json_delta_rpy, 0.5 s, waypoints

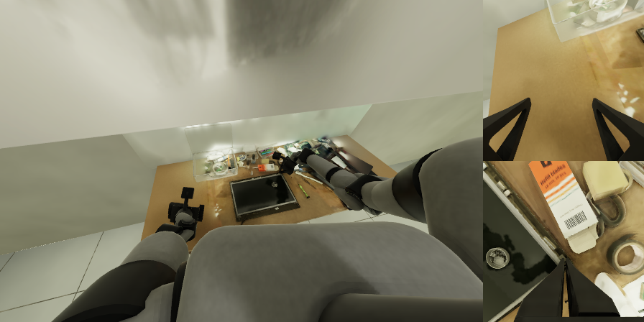R 580 -209 23, 15 31 -94, 89 -46 -1, 3. L 344 280 79, 72 14 -68, -1 -98 -21, 89. Base. Camera 64 61 672, 69 -3 -73, -3 -100 2

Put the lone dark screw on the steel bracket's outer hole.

{"right": {"position": {"x": 2.8, "y": -0.3, "z": -2.7}, "rotation": {"roll": -0.2, "pitch": -0.6, "yaw": -0.2}, "grip": 0.29}, "left": {"position": {"x": -0.1, "y": -0.1, "z": -0.2}, "rotation": {"roll": -0.1, "pitch": 0.1, "yaw": 0.0}}, "base": {"forward": -0.1, "left": 0.0, "turn_left": 0.0}}
